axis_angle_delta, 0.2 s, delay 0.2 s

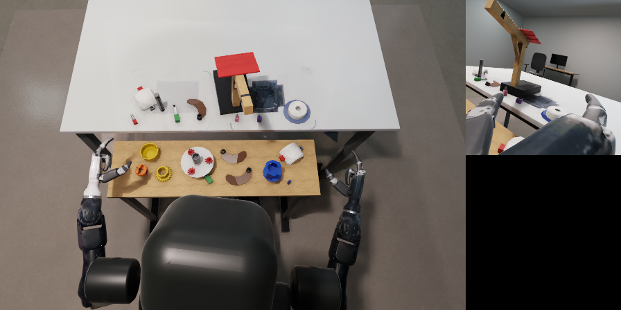R 383 -374 146, 77 62 15, 59 -78 21, 93, tips 0 64 170, 7 166 173, -6 102 117, -26 105 118, -44 107 116. L 387 344 144, 68 -74 2, 70 65 28, 86, tips -7 55 180, -6 158 187, 9 98 122, 27 101 123, 45 104 119. Camera 12 -37 1085, 37 1 -93, 4 -100 0

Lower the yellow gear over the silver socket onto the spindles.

right rotation: -0.34 -0.80 0.50 0.1
left position: 0.5 -2.0 0.8; rotation: 0.80 0.17 -0.57 18.9; gripper: 7.8; thumb: 0.0 0.2 0.0; index: 0.0 -0.2 0.0
